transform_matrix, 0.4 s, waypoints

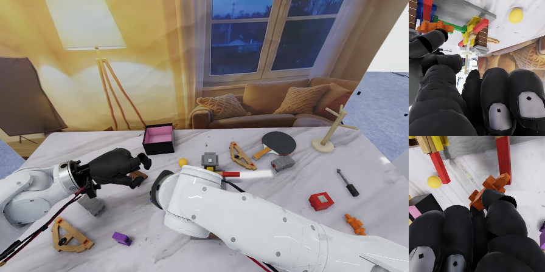R 413 88 132, 13 -22 -97, -83 -56 2, 10, tips -49 -120 188, -39 -136 194, -50 -116 104, -25 -109 113, -14 -106 107. L 452 168 198, -3 -76 -65, 86 -36 38, 20, tips -18 123 206, -7 139 204, -23 116 122, -2 109 119, 11 106 112. Camera 164 -9 619, 72 1 -69, 0 -100 -2
right matrix: 0.546 -0.827 0.134 0.413 -0.796 -0.562 -0.225 0.088 0.261 0.016 -0.965 0.132; gripper: 0.010; thumb: -0.049 -0.120 0.188; index: -0.039 -0.136 0.194; middle: -0.050 -0.116 0.104; ring: -0.025 -0.109 0.113; little: -0.014 -0.106 0.107
left matrix: 0.517 0.855 -0.032 0.452 0.542 -0.356 -0.761 0.168 -0.662 0.376 -0.648 0.198; gripper: 0.020; thumb: -0.018 0.123 0.206; index: -0.007 0.139 0.204; middle: -0.023 0.116 0.122; ring: -0.002 0.109 0.119; little: 0.011 0.106 0.112

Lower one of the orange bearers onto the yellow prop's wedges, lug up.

right matrix: 0.828 -0.518 0.214 0.465 -0.495 -0.855 -0.154 0.037 0.263 0.022 -0.965 0.157; gripper: 0.000
left matrix: 0.517 0.855 -0.032 0.451 0.543 -0.356 -0.761 0.168 -0.662 0.376 -0.648 0.198; gripper: 0.022; thumb: -0.018 0.124 0.206; index: -0.006 0.138 0.204; little: 0.011 0.106 0.111
